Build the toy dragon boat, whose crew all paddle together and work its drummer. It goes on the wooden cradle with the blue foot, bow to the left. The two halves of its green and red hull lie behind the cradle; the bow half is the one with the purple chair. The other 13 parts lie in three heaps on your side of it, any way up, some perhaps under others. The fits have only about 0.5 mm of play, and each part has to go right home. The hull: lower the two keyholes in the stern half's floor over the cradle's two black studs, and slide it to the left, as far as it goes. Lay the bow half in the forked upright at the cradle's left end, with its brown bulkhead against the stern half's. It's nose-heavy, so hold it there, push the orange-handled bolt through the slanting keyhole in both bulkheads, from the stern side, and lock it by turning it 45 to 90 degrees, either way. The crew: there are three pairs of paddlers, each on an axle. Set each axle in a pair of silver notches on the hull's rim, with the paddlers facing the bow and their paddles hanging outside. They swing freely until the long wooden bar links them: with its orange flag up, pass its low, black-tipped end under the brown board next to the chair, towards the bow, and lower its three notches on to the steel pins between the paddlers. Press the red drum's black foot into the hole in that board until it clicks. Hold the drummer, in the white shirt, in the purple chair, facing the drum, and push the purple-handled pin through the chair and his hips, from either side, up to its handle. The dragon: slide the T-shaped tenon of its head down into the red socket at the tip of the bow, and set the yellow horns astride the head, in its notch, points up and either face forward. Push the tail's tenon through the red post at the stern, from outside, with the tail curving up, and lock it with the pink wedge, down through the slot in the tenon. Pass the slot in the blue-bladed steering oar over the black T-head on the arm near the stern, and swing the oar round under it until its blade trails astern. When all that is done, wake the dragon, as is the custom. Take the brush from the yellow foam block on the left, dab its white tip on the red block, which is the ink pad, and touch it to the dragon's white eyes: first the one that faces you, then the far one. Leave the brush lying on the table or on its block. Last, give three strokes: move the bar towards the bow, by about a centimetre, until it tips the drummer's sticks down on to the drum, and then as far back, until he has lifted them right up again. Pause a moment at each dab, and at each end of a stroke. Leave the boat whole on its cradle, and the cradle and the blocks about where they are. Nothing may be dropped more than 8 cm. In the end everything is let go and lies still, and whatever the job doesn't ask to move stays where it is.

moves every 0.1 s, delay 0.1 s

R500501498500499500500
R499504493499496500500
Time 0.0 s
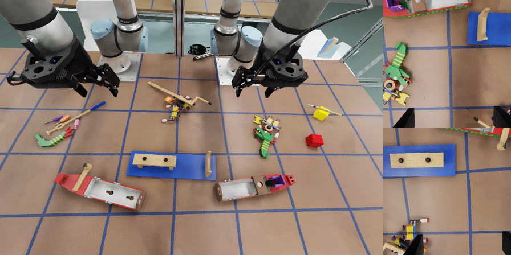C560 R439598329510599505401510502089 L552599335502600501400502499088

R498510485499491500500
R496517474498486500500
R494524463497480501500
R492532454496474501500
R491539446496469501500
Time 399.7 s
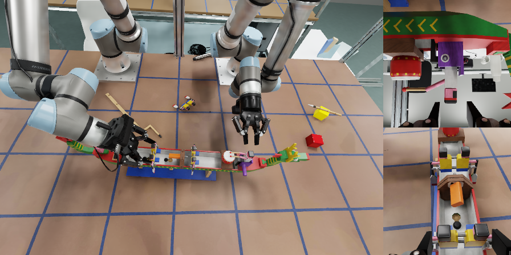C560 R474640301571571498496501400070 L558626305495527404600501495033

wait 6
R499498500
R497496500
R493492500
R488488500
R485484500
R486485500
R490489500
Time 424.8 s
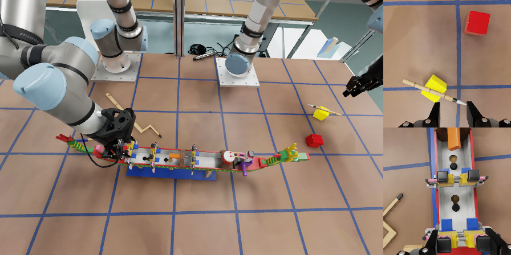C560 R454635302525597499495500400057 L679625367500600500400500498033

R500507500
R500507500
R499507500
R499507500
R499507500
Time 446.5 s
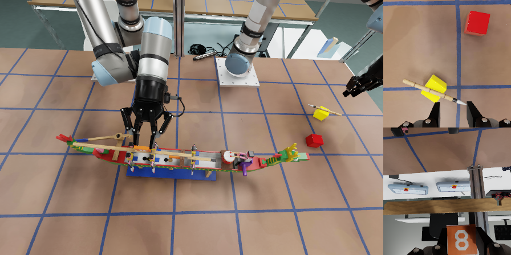C560 R475601289493545411600502493036 L679625367500600500400500498033

R523519528485497499490
R519517528487498499490
R515514525489498499490
R511511522491499499490
R507508516493499500490
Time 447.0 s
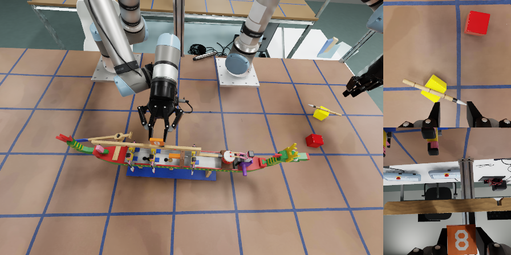C560 R482607298496530405600500495036 L679625367500600500400500498033

R504504511495500500490
R502502507
R501501504
R501500502
hold
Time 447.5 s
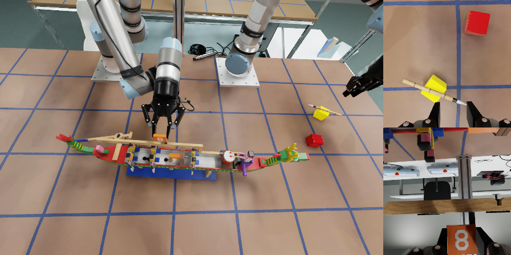C560 R483608300496526404600500495036 L679625367500600500400500498033

hold
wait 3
R500506499
R500512499
R500512500
R500516500
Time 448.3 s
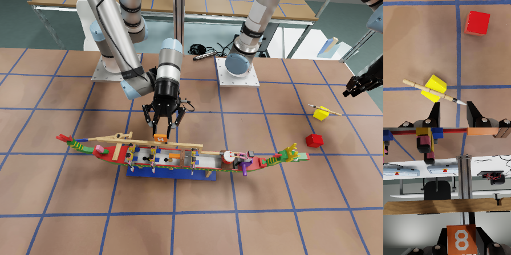C560 R483610301496526403600500495036 L679625367500600500400500498033

R500519500
R499517500
R499519500
R499520500
R499518500
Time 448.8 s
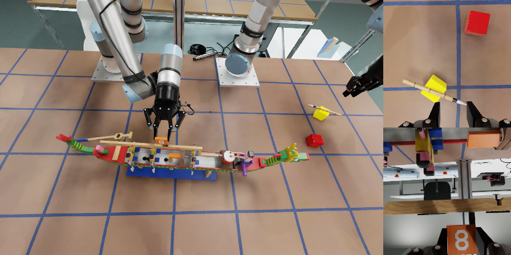C560 R483614301496526403600500495036 L679625367500600500400500498033

R499519500
R499521500
R500518500
R500519500
R500520500501500500490
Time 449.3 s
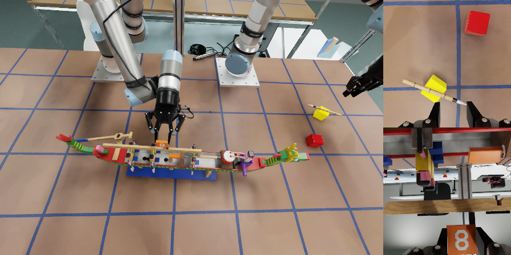C560 R483620301496526403600500495036 L679625367500600500400500498033

R499517500
R502517500
R505517500
R510513500
R514509499
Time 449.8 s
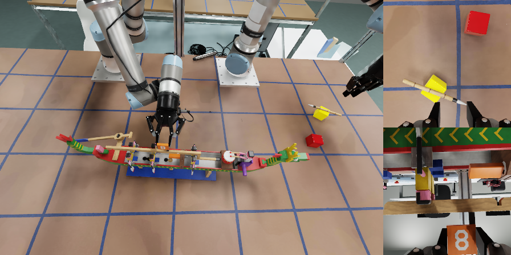C560 R484625301496526404600500495036 L679625367500600500400500498033

R515505499
R516503499
R516502499
R515501499
R514501499
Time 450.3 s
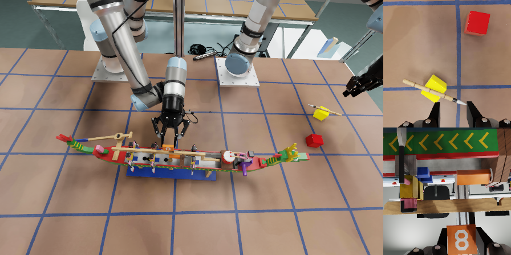C560 R488627300496526404600500495036 L679625367500600500400500498033

R513500500
R511500500
R510500500
R509500499
R509501499
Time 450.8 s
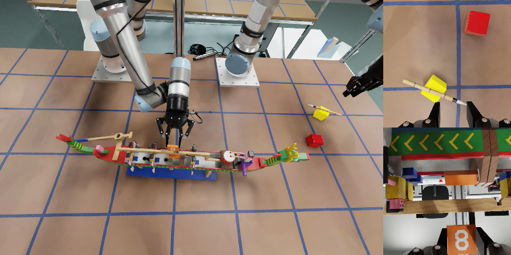C560 R492627300496526404600500495036 L679625367500600500400500498033

R508501499
R507501500
R506501500
R505500500
R505500500
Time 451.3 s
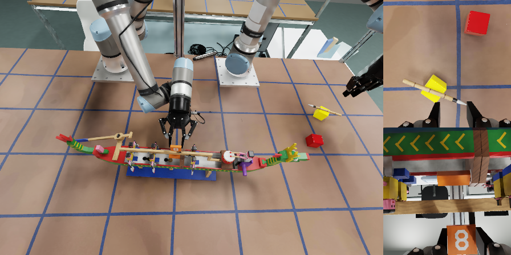C560 R494627300496526404600500495036 L679625367500600500400500498033

R505500499
R505500499
R504501499
R504501500
R504501500
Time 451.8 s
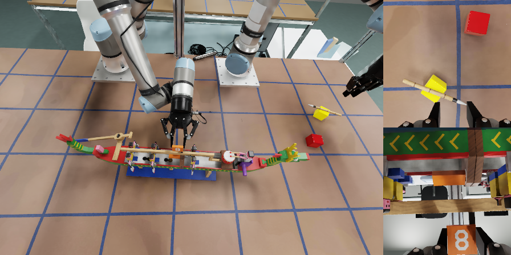C560 R496627300496526404600500495036 L679625367500600500400500498033

R504501500
R504500500
R504500500
R504500499
R504500499
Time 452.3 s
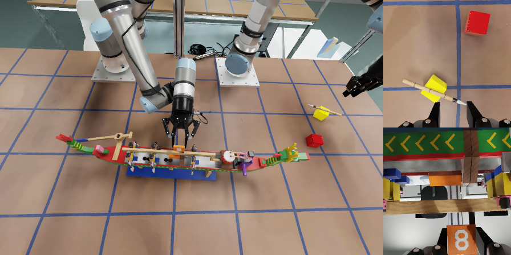C560 R497627300496526404600500495036 L679625367500600500400500498033

R503501499
R502501500
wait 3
R500501500
R500502500
R500503499
R500504499
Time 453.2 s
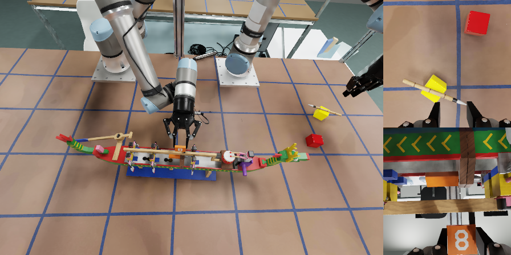C560 R498627300496526404600500495036 L679625367500600500400500498033

R500504499
R500503500
R500502500
R500502500
R500502500
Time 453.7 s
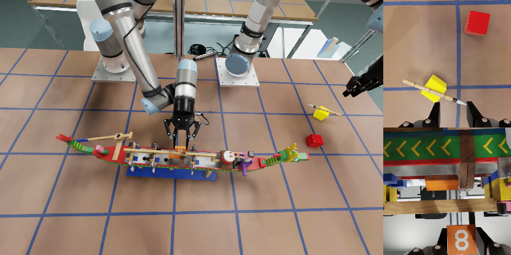C560 R498628300496527404600500495036 L679625367500600500400500498033

R500503500
R500503500
R500503500
R500503500
R500503500
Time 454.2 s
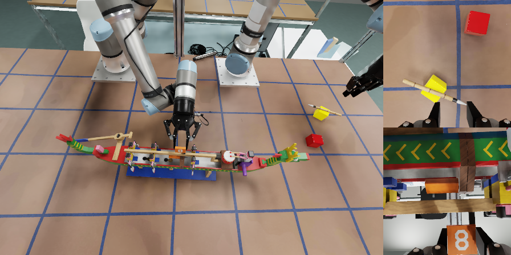C560 R498629300496527404600500495036 L679625367500600500400500498033

R500502500
hold
hold
hold
hold
R500500500500500500514
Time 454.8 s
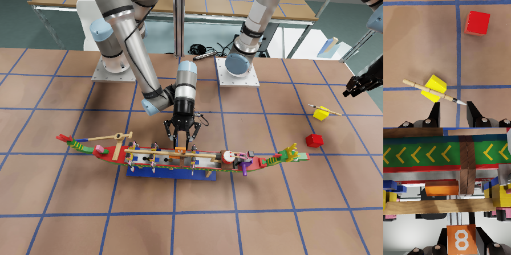C560 R498630300496527404600500495036 L679625367500600500400500498033

R500500500500500500514
R500500500500500500514
R500500500500500500514
R500500500500500500514
hold
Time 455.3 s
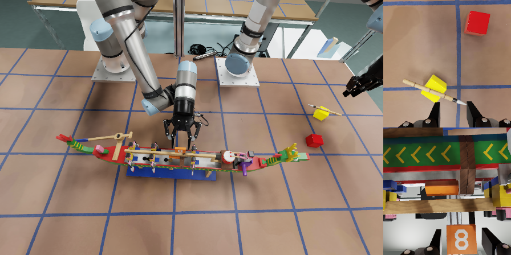C560 R498630300496526404600500495049 L679625367500600500400500498033

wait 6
R500500502
R500499504
R500499505
R500498506
R500497507
R500496507
R500496507
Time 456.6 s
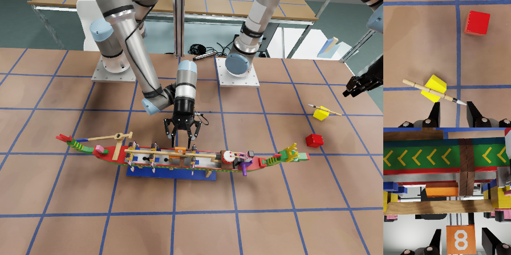C560 R498630302496527404600500495049 L679625367500600500400500498033

R500496507
R500496506
R500496506
R500496505
R500496505
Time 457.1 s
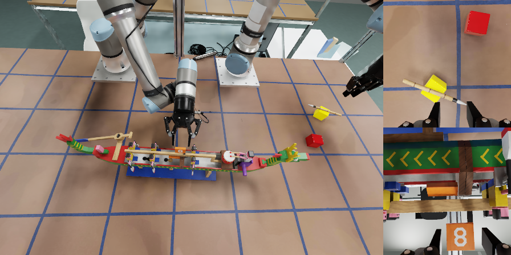C560 R498630303496527404600500495049 L679625367500600500400500498033

R500496505
R500496505
R500496504
R500496504
R500497504
